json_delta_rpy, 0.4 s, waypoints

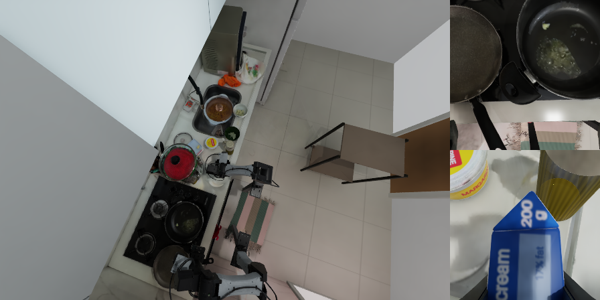R 300 -299 85, 17 -62 -77, -97 -26 0, 37. L 282 270 315, 47 -1 -88, -2 -100 1, 98. Camera 203 -42 1222, 9 -28 -95, -95 -31 0

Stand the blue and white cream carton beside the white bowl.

{"right": {"position": {"x": -96.9, "y": -23.6, "z": 42.3}, "rotation": {"roll": -0.2, "pitch": 3.2, "yaw": -0.6}, "grip": 0.27}, "left": {"position": {"x": -0.1, "y": 0.0, "z": 0.1}}}
